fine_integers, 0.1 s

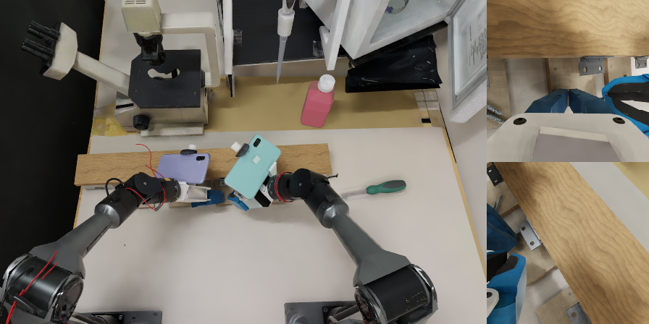R 314 -42 55, 27 53 -81, 82 -57 -10, 3. L 320 4 26, 24 -59 -77, -8 -80 59, 1. Camera 31 -43 973, 38 -2 -92, -4 -100 1
31373,-4214,5485,-23943,-12073,-7071,269,32013,438,2593,24759,62,3381,129

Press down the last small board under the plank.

31948,-4184,3891,-23907,-12052,-7159,0,31940,789,2205,24935,-176,3456,297
